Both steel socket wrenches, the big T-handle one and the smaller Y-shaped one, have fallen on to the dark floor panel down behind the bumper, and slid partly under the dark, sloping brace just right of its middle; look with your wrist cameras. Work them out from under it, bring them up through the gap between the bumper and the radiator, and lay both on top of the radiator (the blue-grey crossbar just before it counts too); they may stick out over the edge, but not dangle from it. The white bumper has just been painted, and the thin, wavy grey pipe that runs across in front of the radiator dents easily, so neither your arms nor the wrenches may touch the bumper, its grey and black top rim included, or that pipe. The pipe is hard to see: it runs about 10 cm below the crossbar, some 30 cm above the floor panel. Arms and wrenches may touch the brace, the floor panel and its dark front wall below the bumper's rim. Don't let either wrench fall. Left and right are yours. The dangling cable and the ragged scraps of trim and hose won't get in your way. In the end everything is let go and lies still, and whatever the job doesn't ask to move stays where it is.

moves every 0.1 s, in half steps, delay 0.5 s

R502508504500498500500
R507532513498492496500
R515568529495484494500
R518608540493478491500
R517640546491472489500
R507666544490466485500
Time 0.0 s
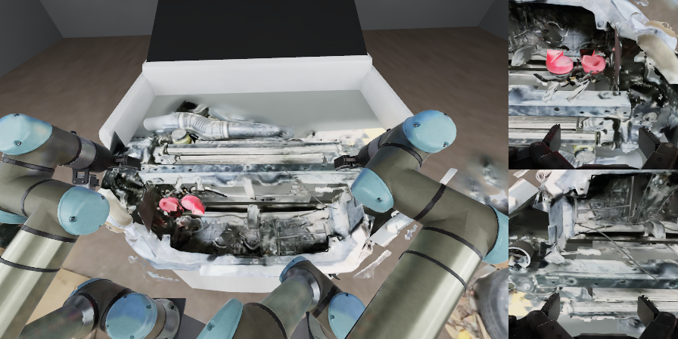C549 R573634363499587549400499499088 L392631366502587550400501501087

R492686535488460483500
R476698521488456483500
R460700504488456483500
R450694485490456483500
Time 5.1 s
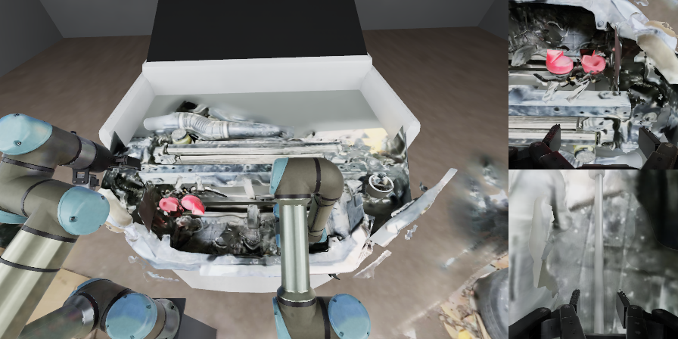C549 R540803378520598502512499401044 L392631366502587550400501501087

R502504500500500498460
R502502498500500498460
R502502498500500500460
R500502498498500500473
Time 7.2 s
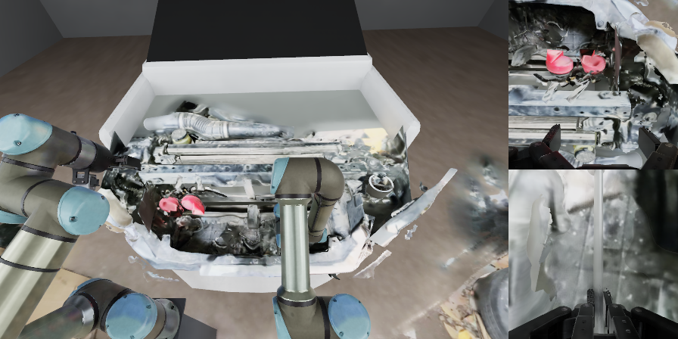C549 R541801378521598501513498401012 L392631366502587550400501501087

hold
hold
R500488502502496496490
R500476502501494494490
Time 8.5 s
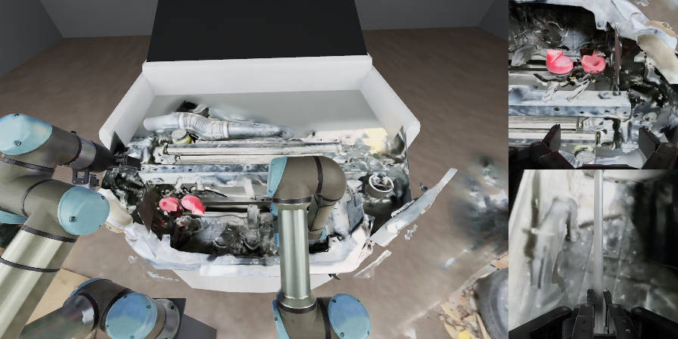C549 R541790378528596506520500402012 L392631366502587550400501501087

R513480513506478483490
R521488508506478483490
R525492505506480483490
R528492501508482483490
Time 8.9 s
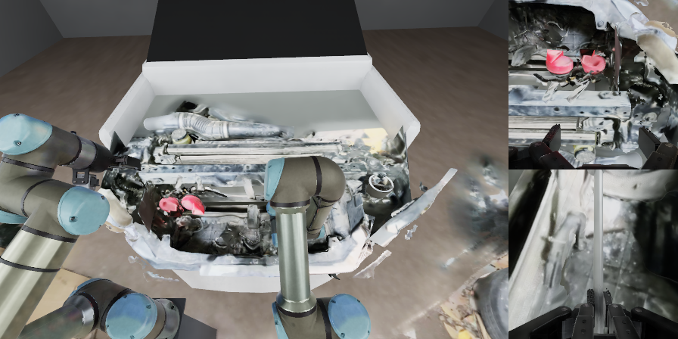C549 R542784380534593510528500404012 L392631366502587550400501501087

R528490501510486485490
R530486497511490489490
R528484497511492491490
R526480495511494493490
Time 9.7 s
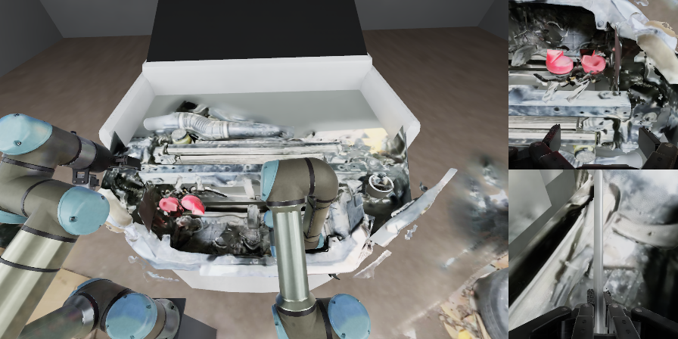C549 R550778382547583529549502413012 L392631366502587550400501501087

R505472489516502498490
R501470488516502498490
R497472488518504500490
R495472488518504502490
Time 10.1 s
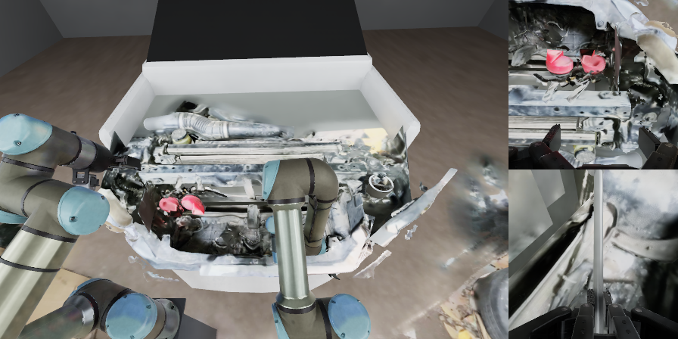C549 R553773382550578537551508415012 L392631366502587550400501501087

R493472489519504504490
R497482490510502503490
R497494494
hold
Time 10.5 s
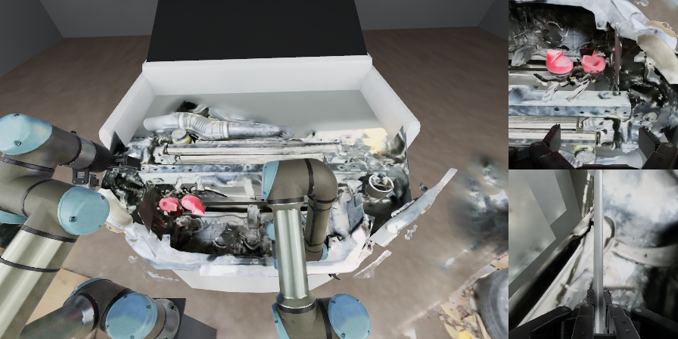C549 R554768380551573545551516415012 L392631366502587550400501501087

hold
hold
hold
R494492497508502503490
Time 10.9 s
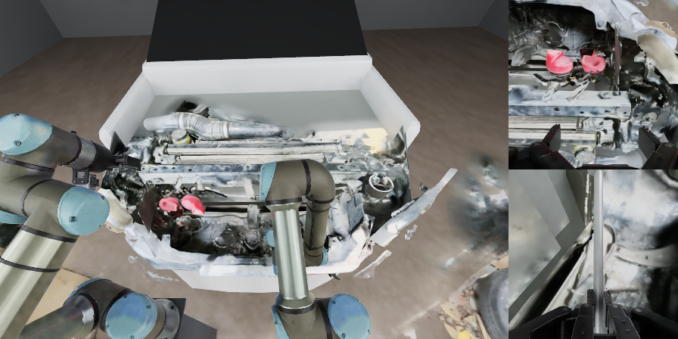C549 R553763378551570550549525416012 L392631366502587550400501501087

R489484491517504506490
R484478484523506508490
R489484487517506506490
R489480491515504504490
R489476495515504504490
R487470493517502506490
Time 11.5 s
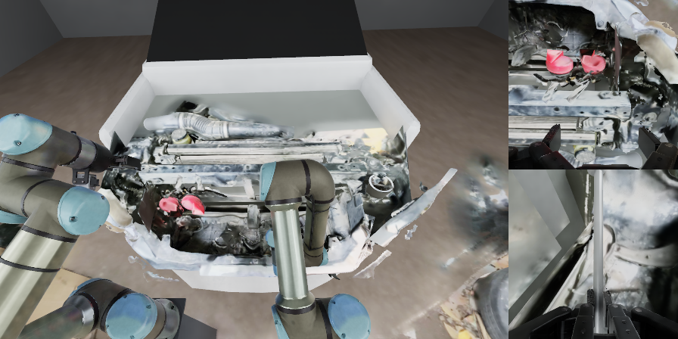C549 R552762378550569552548528417012 L392631366502587550400501501087

R489474493515502506490
R491474495513502505490
R492472497513502505490
R492468499513500505490
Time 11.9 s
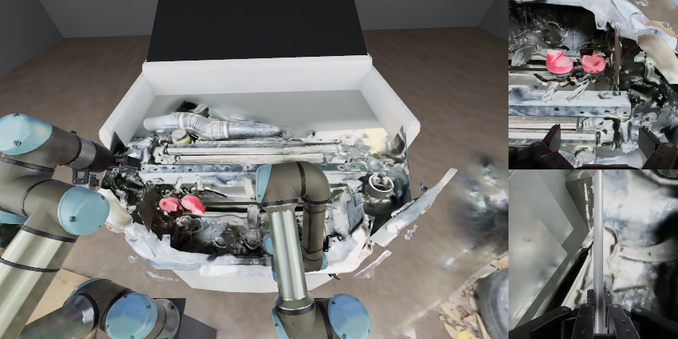C549 R550758376549564559544541420012 L392631366502587550400501501087

R492470499513500505490
R490470501511500505490
R492468501511500505490
R492466503511500507490
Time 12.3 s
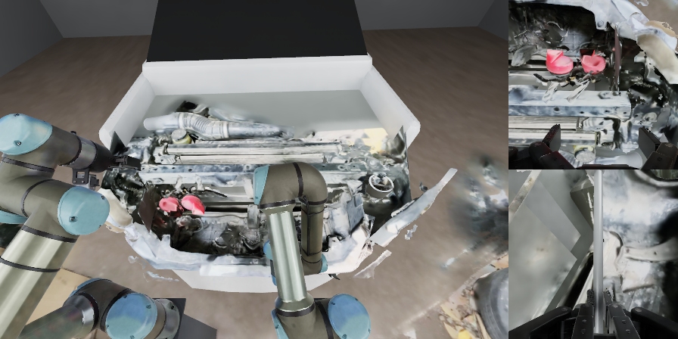C549 R548753375548561563541548423012 L392631366502587550400501501087

R492470501511500505490
R492470503509500505490
R494468503509498505490
R494466505509498507490
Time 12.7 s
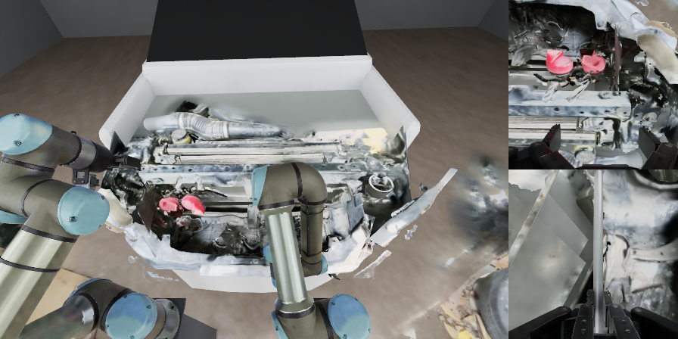C549 R547748375546557568539555426012 L392631366502587550400501501087

R494470503509500505490
R494470505507500505490
R494468505507500505490
R497466506507500505490
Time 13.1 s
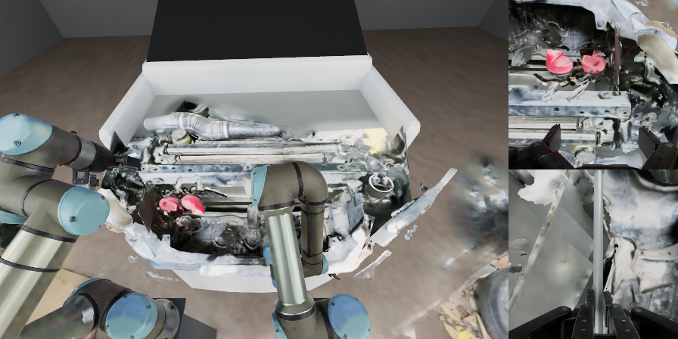C549 R545742375544554571538561430012 L392631366502587550400501501087

R496470504507500505490
R496470504505500506490
R494470503503500506490
R494466505503502506490
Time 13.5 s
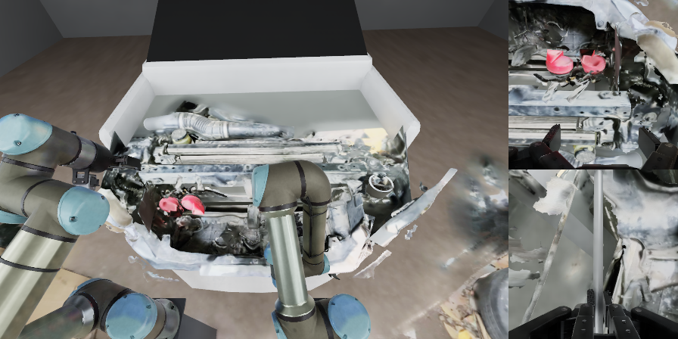C549 R544737376542552574536566433012 L392631366502587550400501501087

R496470502503500506490
R496470502503500506490
R498470500503500506490
R496466502503502506490
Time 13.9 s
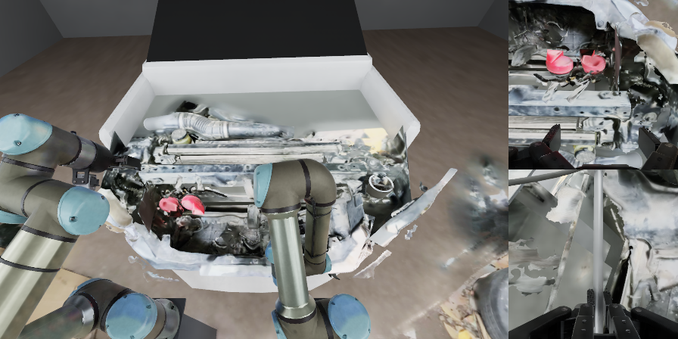C549 R544731377540551576533569436012 L392631366502587550400501501087

R496470500
R496470500500500504490
R498470498501500506490
R498466498501500508490
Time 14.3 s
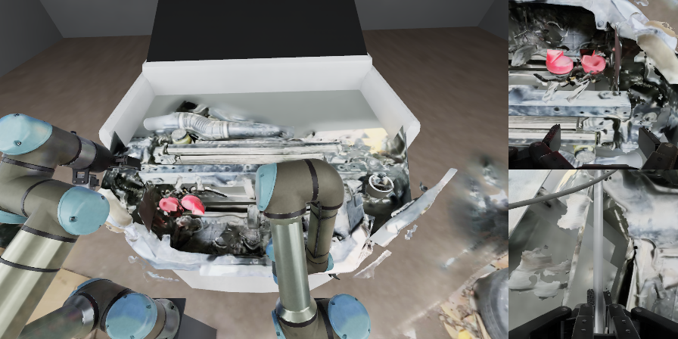C549 R543725377539551577531571437012 L392631366502587550400501501087

R498470498501502506490
R498470498498502504490
R498470498498502504490
R498466498499502506490
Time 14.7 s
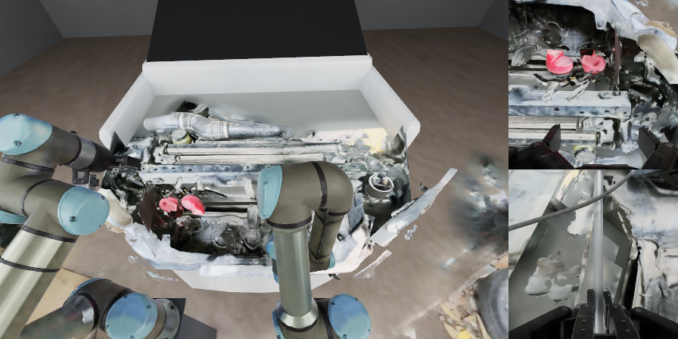C549 R542720378538552577528573437012 L392631366502587550400501501087

R498470498499500506490
R498468498499500506490
R498470498498502504490
R498468496497502506490
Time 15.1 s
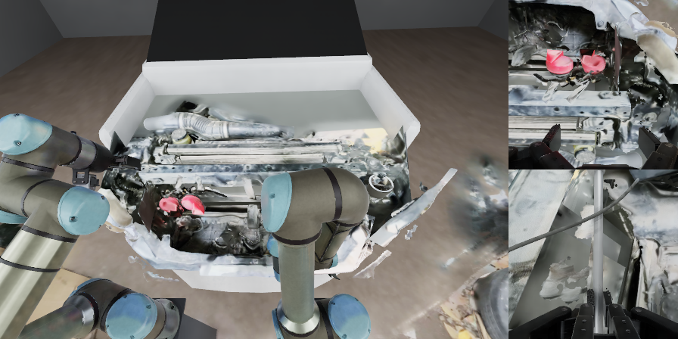C549 R542714377536553576525573437012 L392631366502587550400501501087

R498470498497502506490
R498468496497502506490
R498468496496502504490
R498466496497502506490
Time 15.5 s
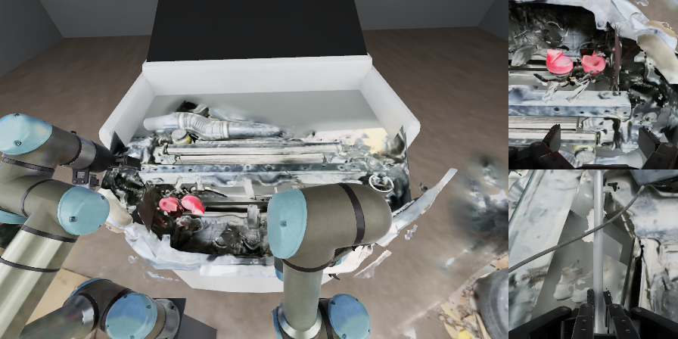C549 R541708377535556576522574436012 L392631366502587550400501501087

R498468498497502506490
R498470498497502506490
R498468498494502505490
R498466496495502507490
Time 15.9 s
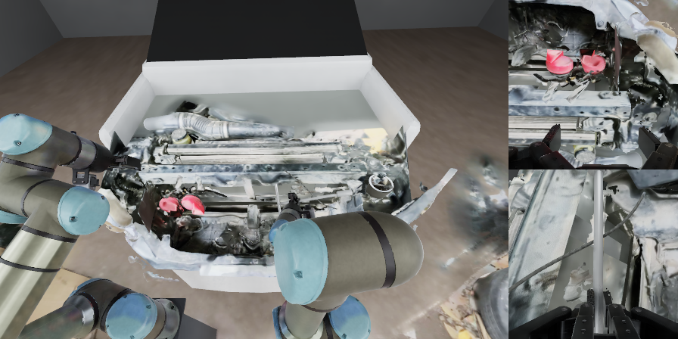C549 R541703376534559574518573434012 L392631366502587550400501501087

R498468498495502507490
R498470496497502506490
R498468498495504507490
R498466496495504507490
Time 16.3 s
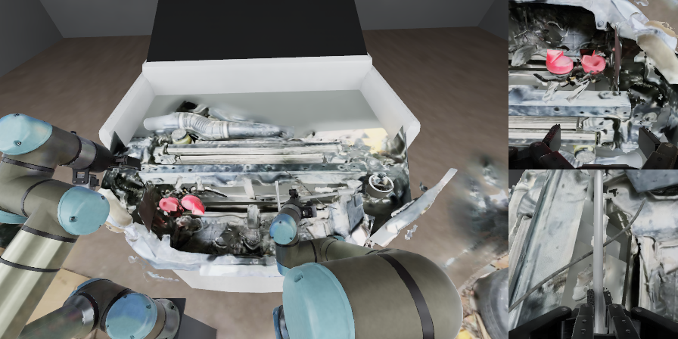C549 R540697375532562572515571432012 L392631366502587550400501501087

R500468498495502507490
R500470496495502507490
R498468498495502507490
R496466498495504507490
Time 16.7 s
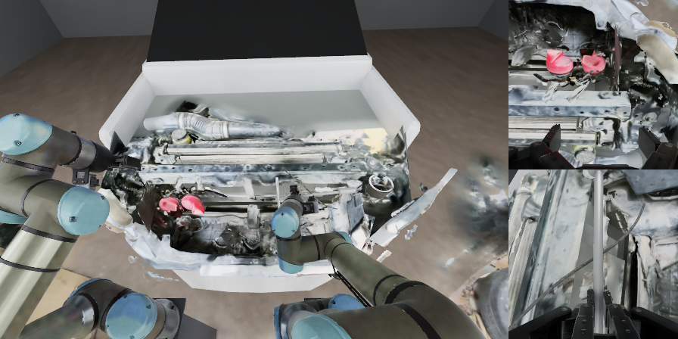C549 R540691374531566568511569429012 L392631366502587550400501501087

R498470498494502505490
R500480498
R500492500
hold
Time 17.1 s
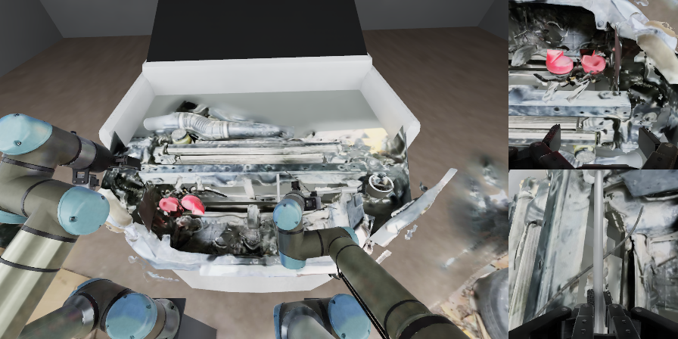C549 R540686374529569566507567426012 L392631366502587550400501501087

hold
hold
hold
R499496506498502502490
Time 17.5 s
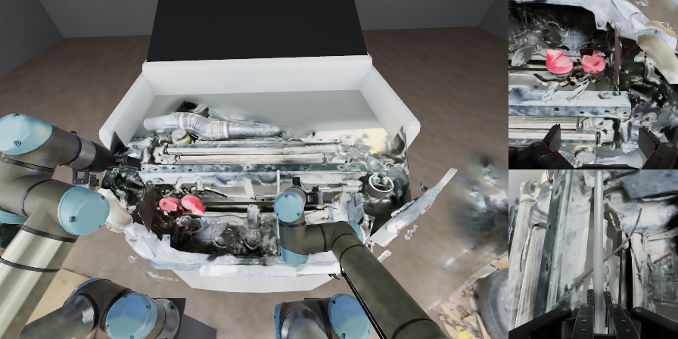C549 R539682373528572563504565424012 L392631366502587550400501501087

R496490523496504504490
R491482547493506507490
R487474572489508511490
R483468590485510514490
R483466602482514516490
R479466609480516516490
R480464611478518516490
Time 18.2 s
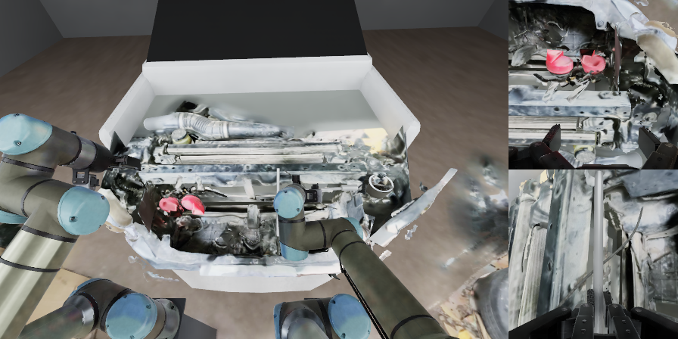C549 R539680377528574561501563423012 L392631366502587550400501501087

R479466609478520516490
R481470605478520516490
R482476596478520516490
R485480584479520514490
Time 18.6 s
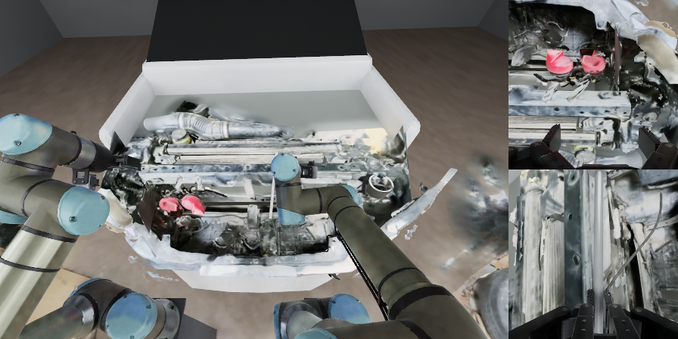C549 R536674393525581552491556417012 L392631366502587550400501501087

R487486570481518510490
R490490555485516508490
R492494539487512507490
R494496523492508505490
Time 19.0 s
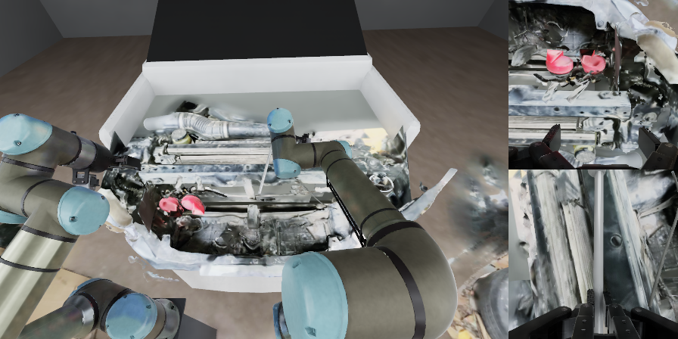C549 R532668412522590537476542413012 L392631366502587550400501501087

R497500510
hold
hold
hold
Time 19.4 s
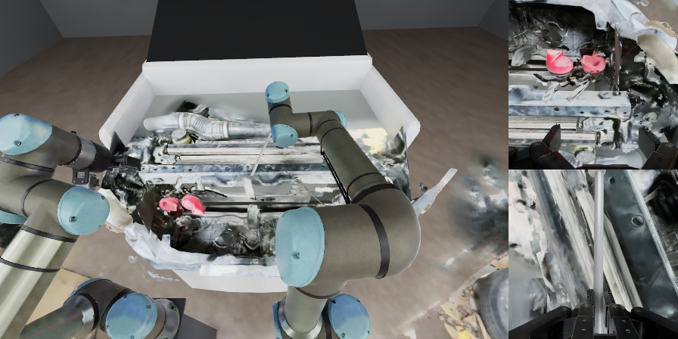C549 R530665425519595525464530412012 L392631366502587550400501501087

hold
R498510500
R494520501
R492530501498500498490
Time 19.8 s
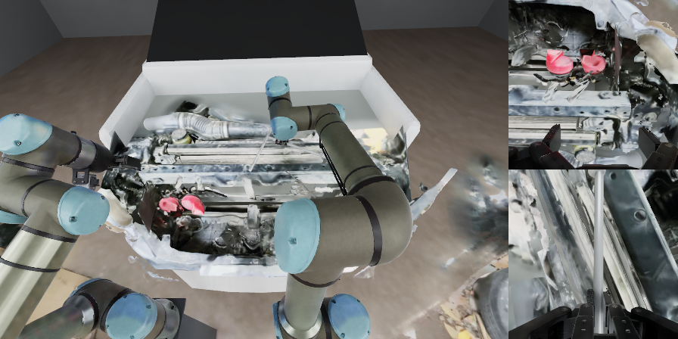C549 R529665427518596522461527412012 L392631366502587550400501501087

R492530501
R496524500
R498516500
R500512500
R500510500
R500506500
R500504500
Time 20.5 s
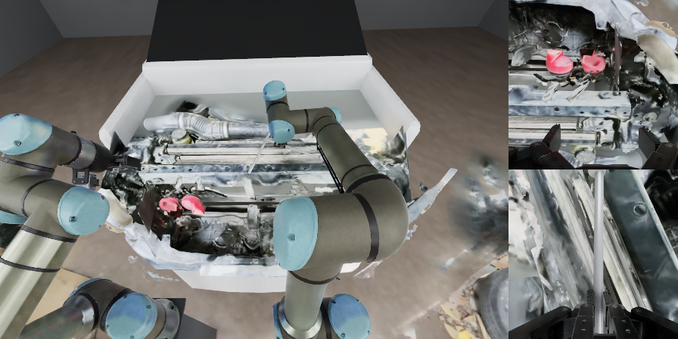C549 R528670428519596521461527412012 L392631366502587550400501501087

R500504500498500500517
R500502500498500500517
R500502498500500500517
R500500498500500500507
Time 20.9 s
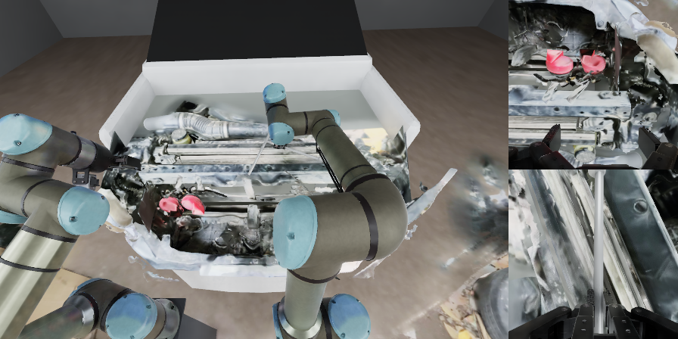C549 R528671428519596521461527412012 L392631366502587550400501501087

hold
hold
hold
hold
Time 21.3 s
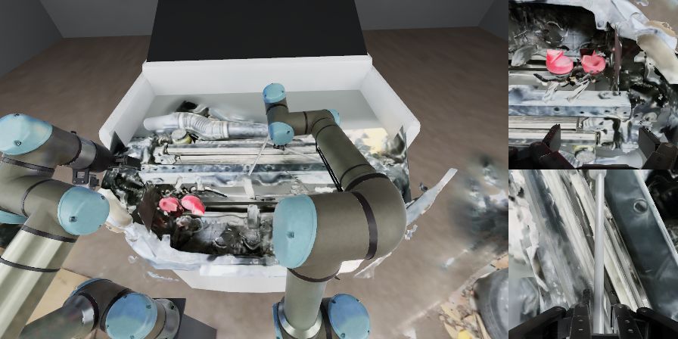C549 R528671428519596520461526412025 L392631366502587550400501501087

hold
hold
hold
R500490500
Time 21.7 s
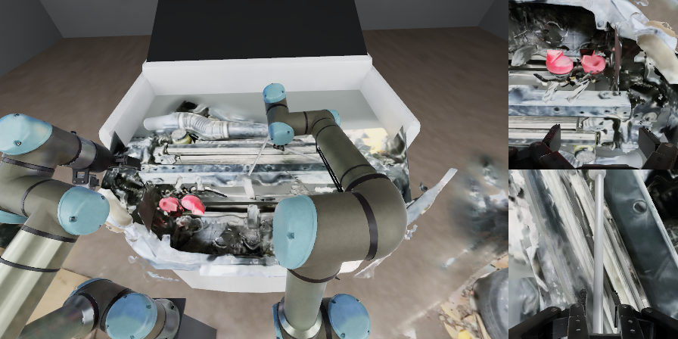C549 R528671427519596520461526412029 L392631366502587550400501501087

R498478498
R498468496
R496464496
R498462496502500500516
R496462496502500500516
R498464496500500500515
R498476498
R500488500
hold
